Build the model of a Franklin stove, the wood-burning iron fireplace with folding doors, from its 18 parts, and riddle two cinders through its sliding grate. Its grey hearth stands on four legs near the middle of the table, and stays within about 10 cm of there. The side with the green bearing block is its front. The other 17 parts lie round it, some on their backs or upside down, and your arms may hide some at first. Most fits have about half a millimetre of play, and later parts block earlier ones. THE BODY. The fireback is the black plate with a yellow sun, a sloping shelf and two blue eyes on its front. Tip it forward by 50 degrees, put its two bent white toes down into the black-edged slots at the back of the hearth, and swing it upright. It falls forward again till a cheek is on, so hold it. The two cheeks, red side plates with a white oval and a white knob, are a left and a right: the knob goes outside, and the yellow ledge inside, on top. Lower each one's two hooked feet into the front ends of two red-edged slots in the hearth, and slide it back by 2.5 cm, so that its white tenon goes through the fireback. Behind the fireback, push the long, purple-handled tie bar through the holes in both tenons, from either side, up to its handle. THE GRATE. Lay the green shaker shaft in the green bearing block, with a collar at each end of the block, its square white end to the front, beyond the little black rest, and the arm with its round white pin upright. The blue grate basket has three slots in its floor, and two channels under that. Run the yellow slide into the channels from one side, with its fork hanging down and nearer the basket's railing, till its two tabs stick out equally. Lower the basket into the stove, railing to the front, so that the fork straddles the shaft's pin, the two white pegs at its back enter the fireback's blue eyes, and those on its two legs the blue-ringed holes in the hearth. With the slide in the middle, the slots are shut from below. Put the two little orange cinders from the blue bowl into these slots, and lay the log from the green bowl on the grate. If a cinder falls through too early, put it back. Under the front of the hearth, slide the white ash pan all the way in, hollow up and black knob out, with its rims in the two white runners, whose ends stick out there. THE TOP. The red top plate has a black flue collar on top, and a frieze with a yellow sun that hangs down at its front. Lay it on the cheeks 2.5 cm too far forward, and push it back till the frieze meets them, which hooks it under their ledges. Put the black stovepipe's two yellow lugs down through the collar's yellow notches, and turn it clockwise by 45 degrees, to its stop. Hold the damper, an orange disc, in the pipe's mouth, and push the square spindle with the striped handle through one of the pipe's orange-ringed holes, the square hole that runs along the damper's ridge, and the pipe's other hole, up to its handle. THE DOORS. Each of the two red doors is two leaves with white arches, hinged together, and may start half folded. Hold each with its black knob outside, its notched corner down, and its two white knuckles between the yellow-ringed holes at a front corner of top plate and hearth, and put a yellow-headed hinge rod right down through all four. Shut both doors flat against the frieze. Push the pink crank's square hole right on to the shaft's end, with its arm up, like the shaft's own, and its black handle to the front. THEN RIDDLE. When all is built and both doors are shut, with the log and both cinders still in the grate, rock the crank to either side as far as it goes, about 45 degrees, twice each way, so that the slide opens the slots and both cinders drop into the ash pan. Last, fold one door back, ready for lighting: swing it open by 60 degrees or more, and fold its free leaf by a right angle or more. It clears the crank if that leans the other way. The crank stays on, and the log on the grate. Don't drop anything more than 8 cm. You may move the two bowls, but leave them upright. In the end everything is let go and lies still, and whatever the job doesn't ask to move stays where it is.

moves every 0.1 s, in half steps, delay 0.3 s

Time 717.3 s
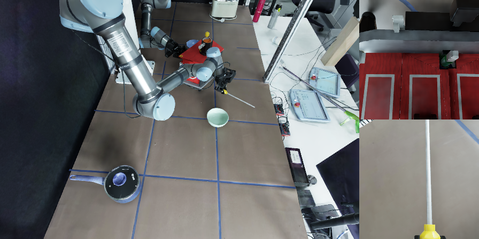C555 R576737476538592494444518419028 L515716533576526440562500578017

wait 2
R496488498502504500490
R496476500506506498490
R494464500510508497490
R494462500512508497490
R490458501514510497490
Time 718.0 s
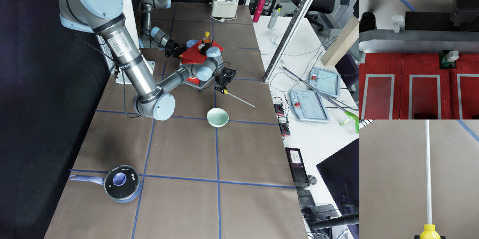C555 R576737476538592495444518419028 L515716533576526440562500578017

R488456503516510497490
R486454505516510497490
R484454505516510497490
R484452505516510497490
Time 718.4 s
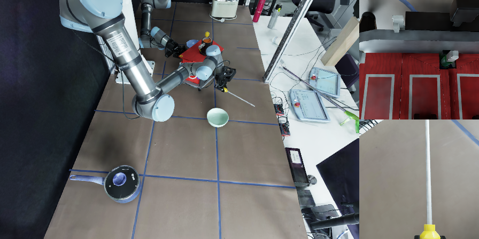C555 R575733476539592497441522422028 L515716533576526440562500578017

R484452505516510497490
R482452505518510497490
R481454508518510497490
R479454508518510497490
